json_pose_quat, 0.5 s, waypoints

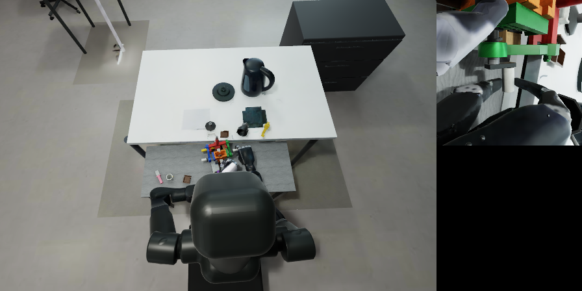R 491 -73 -8, 66 37 -65, 64 18 75, 13, tips -1 102 165, -2 140 179, -10 98 117, -31 99 119, -48 100 120. L 414 -20 37, 94 19 -28, 18 -98 -5, 13, tips -6 116 156, -7 157 166, 8 110 110, 33 113 109, 41 114 111. Camera 40 24 1092, 40 1 -92, -2 -100 -2
{"right": {"position": [0.491, -0.073, -0.008], "rotation": [0.183, 0.522, 0.745, 0.374], "gripper": 0.013, "thumb": [-0.001, 0.102, 0.165], "index": [-0.002, 0.140, 0.179], "middle": [-0.010, 0.098, 0.117], "ring": [-0.031, 0.099, 0.119], "little": [-0.048, 0.100, 0.120]}, "left": {"position": [0.414, -0.020, 0.037], "rotation": [0.074, -0.798, -0.059, -0.596], "gripper": 0.013, "thumb": [-0.006, 0.116, 0.156], "index": [-0.007, 0.157, 0.166], "middle": [0.008, 0.110, 0.110], "ring": [0.033, 0.113, 0.109], "little": [0.041, 0.114, 0.111]}}

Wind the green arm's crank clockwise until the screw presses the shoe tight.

{"right": {"position": [0.489, -0.072, -0.014], "rotation": [0.179, 0.527, 0.742, 0.373], "gripper": 0.000}, "left": {"position": [0.417, -0.022, 0.038], "rotation": [0.073, -0.799, -0.064, -0.594], "gripper": 0.000, "thumb": [-0.006, 0.115, 0.156], "index": [-0.007, 0.156, 0.166]}}
